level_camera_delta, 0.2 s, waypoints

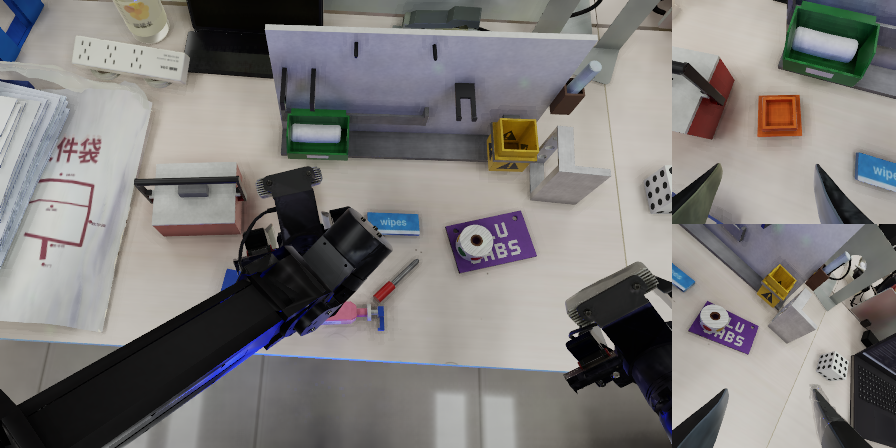R 304 556 109, -1 60 80, 75 -52 40, 62. L -45 666 220, -16 74 65, 97 -1 26, 66. Camera 759, 1 95 31, 100 -1 0

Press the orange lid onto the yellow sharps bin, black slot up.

R504499469506527542501 L503512518504497502499
